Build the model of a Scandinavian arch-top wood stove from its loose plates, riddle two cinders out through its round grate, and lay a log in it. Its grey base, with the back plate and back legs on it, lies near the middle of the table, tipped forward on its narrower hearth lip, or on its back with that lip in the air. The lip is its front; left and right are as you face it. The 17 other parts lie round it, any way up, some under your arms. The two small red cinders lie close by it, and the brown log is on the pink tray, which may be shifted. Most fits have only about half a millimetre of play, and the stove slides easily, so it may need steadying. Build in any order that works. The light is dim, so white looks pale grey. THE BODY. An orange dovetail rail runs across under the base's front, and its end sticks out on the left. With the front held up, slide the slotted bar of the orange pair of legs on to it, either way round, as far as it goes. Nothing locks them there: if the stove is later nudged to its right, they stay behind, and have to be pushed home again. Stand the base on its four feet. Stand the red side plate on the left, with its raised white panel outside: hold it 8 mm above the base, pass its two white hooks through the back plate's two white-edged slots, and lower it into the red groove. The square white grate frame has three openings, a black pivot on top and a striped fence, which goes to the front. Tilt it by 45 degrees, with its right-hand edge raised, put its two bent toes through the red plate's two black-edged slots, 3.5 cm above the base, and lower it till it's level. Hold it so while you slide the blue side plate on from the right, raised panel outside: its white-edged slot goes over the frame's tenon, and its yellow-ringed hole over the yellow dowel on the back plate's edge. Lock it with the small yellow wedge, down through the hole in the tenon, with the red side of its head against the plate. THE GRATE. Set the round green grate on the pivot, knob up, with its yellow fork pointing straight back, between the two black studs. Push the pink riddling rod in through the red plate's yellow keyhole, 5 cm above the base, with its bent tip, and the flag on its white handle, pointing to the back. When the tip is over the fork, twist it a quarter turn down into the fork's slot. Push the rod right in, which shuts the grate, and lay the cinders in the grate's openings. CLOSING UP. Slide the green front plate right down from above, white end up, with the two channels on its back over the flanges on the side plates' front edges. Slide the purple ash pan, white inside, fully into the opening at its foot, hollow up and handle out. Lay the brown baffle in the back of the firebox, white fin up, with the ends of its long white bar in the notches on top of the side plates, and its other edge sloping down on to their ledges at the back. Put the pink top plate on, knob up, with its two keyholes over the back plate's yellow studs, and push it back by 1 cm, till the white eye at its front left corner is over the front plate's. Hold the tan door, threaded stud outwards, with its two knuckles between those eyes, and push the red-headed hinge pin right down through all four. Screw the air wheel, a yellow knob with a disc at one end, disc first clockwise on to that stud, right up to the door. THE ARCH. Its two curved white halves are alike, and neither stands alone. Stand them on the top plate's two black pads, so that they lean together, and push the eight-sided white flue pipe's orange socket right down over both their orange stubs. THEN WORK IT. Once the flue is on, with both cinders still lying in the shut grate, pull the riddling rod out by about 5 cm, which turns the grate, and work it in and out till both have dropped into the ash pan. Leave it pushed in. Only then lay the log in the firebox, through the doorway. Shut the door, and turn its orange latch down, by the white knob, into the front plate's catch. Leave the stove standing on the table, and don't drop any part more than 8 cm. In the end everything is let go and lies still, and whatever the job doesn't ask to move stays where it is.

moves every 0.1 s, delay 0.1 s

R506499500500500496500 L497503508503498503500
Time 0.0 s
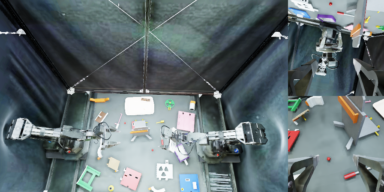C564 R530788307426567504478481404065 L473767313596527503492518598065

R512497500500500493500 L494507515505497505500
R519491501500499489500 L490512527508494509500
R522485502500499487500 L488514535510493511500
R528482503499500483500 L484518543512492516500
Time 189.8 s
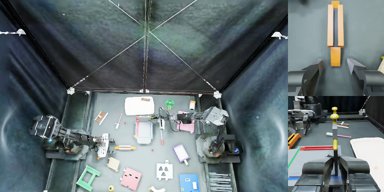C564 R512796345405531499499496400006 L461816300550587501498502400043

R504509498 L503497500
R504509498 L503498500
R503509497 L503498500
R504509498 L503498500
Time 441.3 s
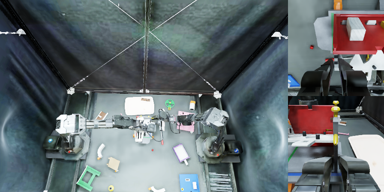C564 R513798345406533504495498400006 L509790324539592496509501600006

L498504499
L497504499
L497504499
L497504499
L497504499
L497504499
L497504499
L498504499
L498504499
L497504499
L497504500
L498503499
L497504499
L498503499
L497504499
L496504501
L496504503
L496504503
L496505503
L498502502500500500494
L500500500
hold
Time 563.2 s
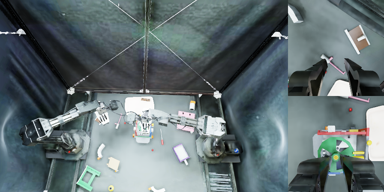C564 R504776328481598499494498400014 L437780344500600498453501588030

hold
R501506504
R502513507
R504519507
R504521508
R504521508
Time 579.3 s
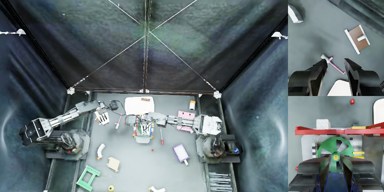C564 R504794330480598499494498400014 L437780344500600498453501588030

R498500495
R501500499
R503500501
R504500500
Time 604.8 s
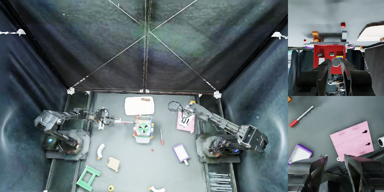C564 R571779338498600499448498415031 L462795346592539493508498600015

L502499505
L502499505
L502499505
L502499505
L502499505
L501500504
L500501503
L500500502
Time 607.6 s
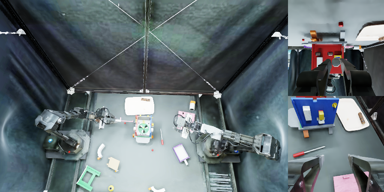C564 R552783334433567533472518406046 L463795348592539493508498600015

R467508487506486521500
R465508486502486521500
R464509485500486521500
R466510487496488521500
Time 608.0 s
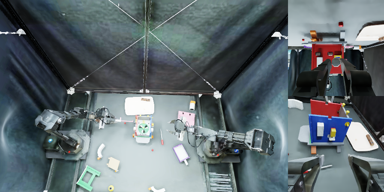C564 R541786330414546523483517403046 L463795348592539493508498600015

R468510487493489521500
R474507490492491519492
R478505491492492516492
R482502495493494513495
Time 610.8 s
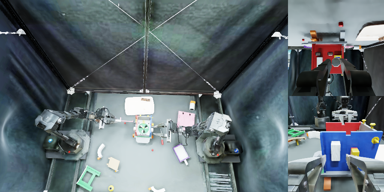C564 R521790325401515504496499400038 L463795348592539493508498600015

R491503497
R494502497
R497502496
R499501498
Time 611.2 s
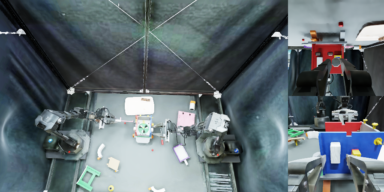C564 R519790326401515504496499400038 L463795348592539493508498600015

R499500499
hold
hold
hold
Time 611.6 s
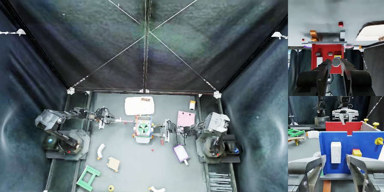C564 R519791325401515504496499400038 L463795348592539493508498600015

hold
R500500499500500500462
R500500499500500500462
R500500500499500500477
R500500500500500500483
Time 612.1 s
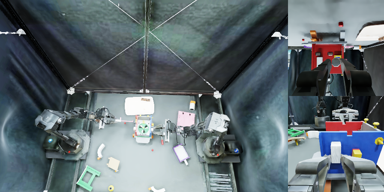C564 R518791325401515504496499400017 L463795348592539493508498600015

R500500501500500500483
R500500500500500500483
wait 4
L503500499
L506501499500500499490
L507501498
L508501497500501498490
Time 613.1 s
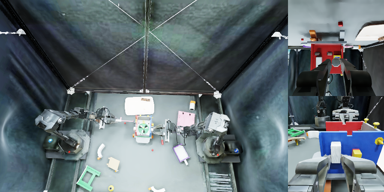C564 R518791325401516504496499400017 L464795348592538494507499600015

L509502498
L508501498
L505500499
L502500499
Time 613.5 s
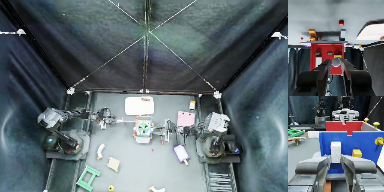C564 R518791325401516504496499400017 L466795347593537494507499600015

L501500500500499499490
L500501501
hold
L499501498
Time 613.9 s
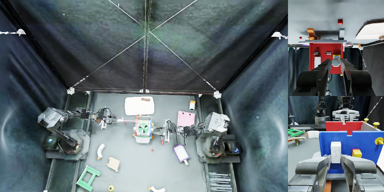C564 R518791325401516504496499400017 L466795348593536494506499600015

hold
hold
L499501498
L499501498
L499501498
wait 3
L499501499
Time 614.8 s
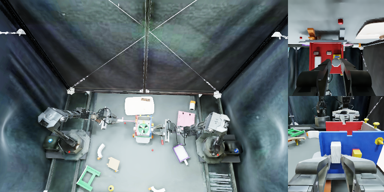C564 R518791325401516504496499400018 L466795348593536494507498600015

hold
hold
hold
hold
hold
L500500499
L500499499
hold
hold
L500499500
L500500499
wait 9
L502499502
L504497505
L504497503
L505497503
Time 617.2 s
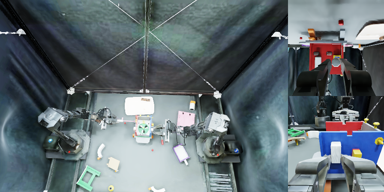C564 R518791325401516504496499400018 L466796348593536495506499600015

L505497502
L504497502
L503498501
L502499499
L502500498
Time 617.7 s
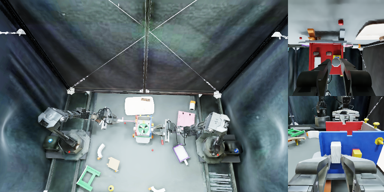C564 R518791325401516504496499400018 L467795348593536495506499600015

L501500498
L501500498
L501500498
L501500498
L501500498
L501500498
hold
L501500498
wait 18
L501498500500500501490
L501498499
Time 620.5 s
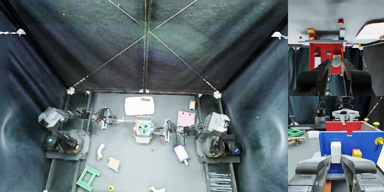C564 R518791325401516504496499400018 L467795348593536495506499600015

L500497500
L500498500
L500499501
L500500501
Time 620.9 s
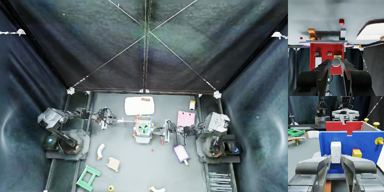C564 R518791325401516503496499400018 L467795347593537494507499600015

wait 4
L502499503
L505498504501500499490
L505497505
L507497504
L508496504
L508496504
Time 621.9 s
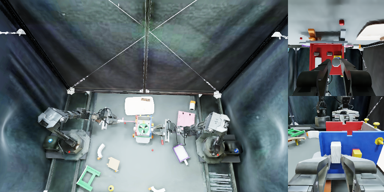C564 R519791325401516503496499400018 L467796348593537495506499600015

L507496504
L506496502
L505498500500501499490
L505498499
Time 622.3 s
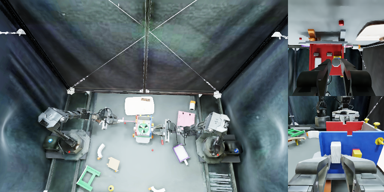C564 R519791325401515504496499400018 L467796348593537495506499600014

L505497499
L505497500
L505497500
L505497500
L505497500
L505497500
L505496500
L505497500
L505497500
L505496500
L505496500
L505496500
L505497500
L505496500
L502495502
L499494504502501499490
L497493506
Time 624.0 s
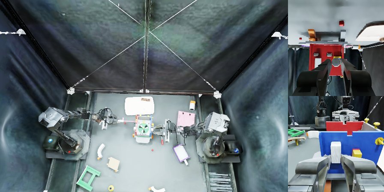C564 R519791325401516504496499400018 L467796347593537494507500600014

L496491511503500499490
L497492513
L500495512502498500490
L503497509501498500490
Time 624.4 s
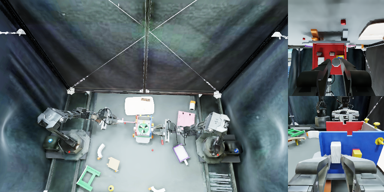C564 R519791325401516504496499400018 L467795347592537492509499600014

L503497508
L502497508
L500498506500498500490
L499499505499498500490
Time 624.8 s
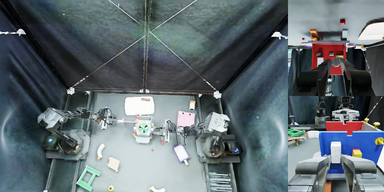C564 R519791325401515504496499400018 L467795347592538492509498600014

L499499505
L499499505
L499499505
L499499505
L499499505
L499499505
L499499505
L499499505
L499499505
L499499505
L499499505
L499499505
L499499505
L499499505
L499499505
L499499505
L499499505
L499499505
L499498505
L499499505
L499499505
L499499505
L499499505
L499499505
L499499505
L499499505
L499498505
L499499505
L499499505
L499498505
L499499505
L499499505
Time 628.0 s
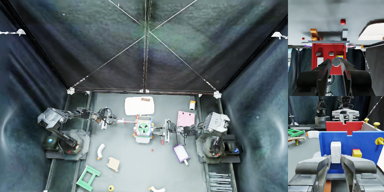C564 R519791325401515504496499400018 L467795347592538492509499600014

L499499505
L499499505
L499499505
L499499505
L499499505
L499499505
L499499505
L499499504
L499499505
L499499505
L499498505
L499499505
L499499505
L499499505
L499499505
L499499505
L499499505
L499498505
L499499505
L499499505
L499499505
L499497508
L498496510500497500490
L499496510
L499495511502497499490
L499496510
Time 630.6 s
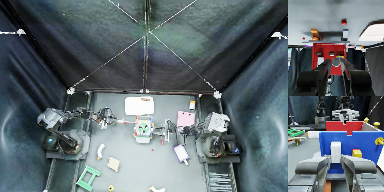C564 R519791325401515504496499400018 L467795347592538491509500600014

L499497509
L499498507501499499490
L500499504
L500500504
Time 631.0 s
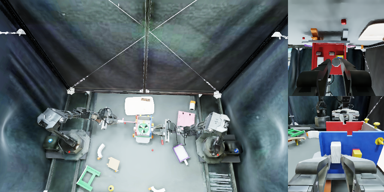C564 R519791325401515504496499400018 L467795347592537491509500600014

L499500505
L499500506
L499499506
L499499505
L499499506
L499500506
L499499506
L499499505
L499499506
L499499506
L499499506
L499500506
L501498507
L503497509502499499490
L503497509
L504496509
L505497509
L506497509
L507497508
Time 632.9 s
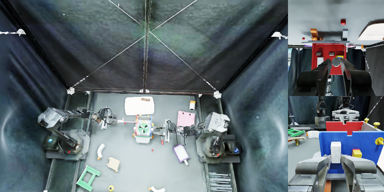C564 R519791325401515504496499400018 L467796347592537491509500600014

L508496508
L508496507
L508495506
L507495505
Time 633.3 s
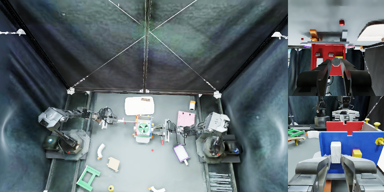C564 R519791325401516504496499400018 L467796348592538492508500600014

L506495503501499498490
L505496502
L505496501
L505496500
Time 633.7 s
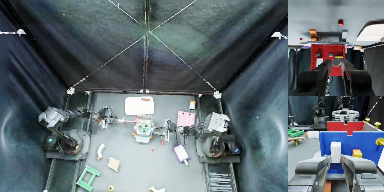C564 R519791326401516504495499400018 L468796348592538493507499600014

L504497500
L504497500
L504496500
L504497500
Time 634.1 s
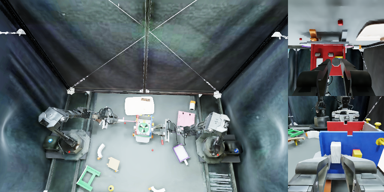C564 R519791326401516504495499400018 L468796348592538494507499600014

L504497500
L504497500
L504497500
L504497500
L504496500
L504496500
L504497500
L501496505500501499490
L499496509
L499496510
L495498511501501500490
L493499513501501500490
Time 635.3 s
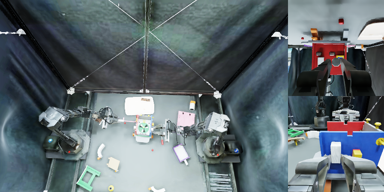C564 R519791326401516504495499400018 L468796348592537491510499599014

L494499512
L494499512
L493499511
L493498512
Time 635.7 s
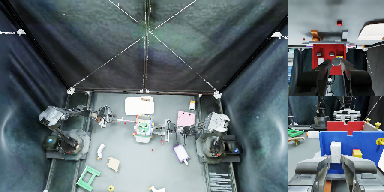C564 R519791326401516504496499400018 L466796349592537489513499599014

L495498511
L497498509
L498499506500499500490
L498501503
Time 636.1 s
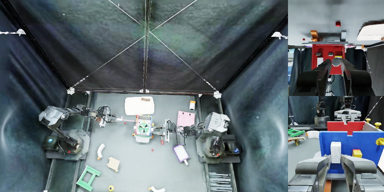C564 R519791325401516504496499400018 L465796350592537488513499599014

L498500504
L498500505
L498500505
L498500505
L498500505
L498499505
L498499505
L498500504
L498500505
L498500504
L498500505
L498500505
L498500505
L498500505
L498500504
L498500504
L498500503
L499500503
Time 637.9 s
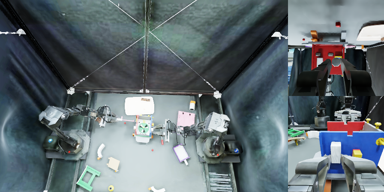C564 R519791325401516504496499400018 L465796350592537489512499599014

L499500502
L499500503
L499500502
L499499502
L499500502
L499500502
L499500502
L499500502
L499500502
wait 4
L504498501501500502490
L507496501
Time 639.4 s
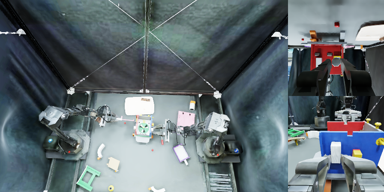C564 R519791325401516504496499400018 L464796351592538490511499599014

L509494501502500502490
L511494500502500502490
L511495499501499503490
L509496499
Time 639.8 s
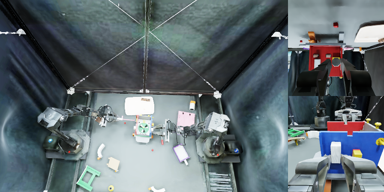C564 R519791325401516504496499400018 L466796351590542492509499600014

L506495500
L503498500
L501500499500500500490
hold
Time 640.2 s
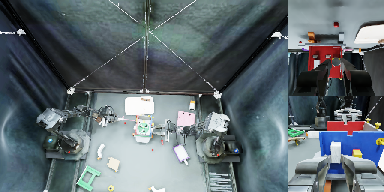C564 R519791325401516504496499400018 L467796351590543492509499600014

hold
hold
hold
L501500498
L501499498
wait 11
L501500500
L502501499
L503500500
L503500500
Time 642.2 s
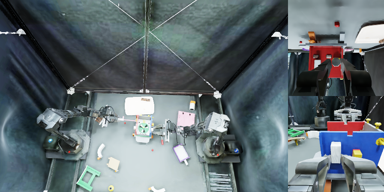C564 R518791325401515504496499400018 L467796350590543492509499600014

L503500501
L503500501
L504500501
L504499502
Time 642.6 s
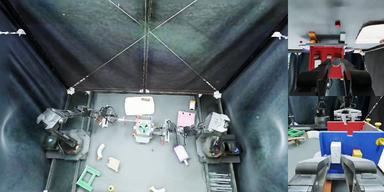C564 R518791325401515504496499400018 L468796350590543492509499600014

L504499501
L505499501
L504499501
L504499502
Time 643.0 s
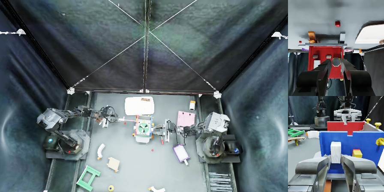C564 R518791325401515504496499400018 L468796350590543493508500600014

L503499502
L503499502
L503499502
L503499502
L503499502
L503499501
L502499501
hold
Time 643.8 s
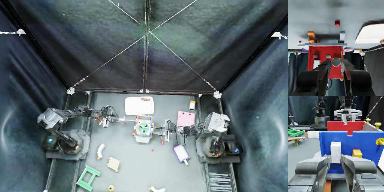C564 R518791325401515504496499400018 L469796350590543492509499600014

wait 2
L503500500
L504499500
L505500500
L505499501
